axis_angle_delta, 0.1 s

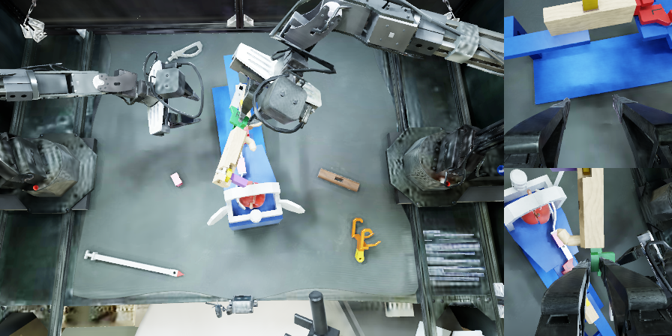R 25 -16 291, -37 52 -77, 34 85 40, 8. L 120 102 127, 7 -73 -68, -100 -3 -8, 44. Camera -198 -18 812, 25 -1 -97, -2 -100 1

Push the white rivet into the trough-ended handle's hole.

right gripper: 0.0
left position: 4.8 1.0 -1.3; rotation: -0.09 0.17 0.98 20.6; gripper: 4.4
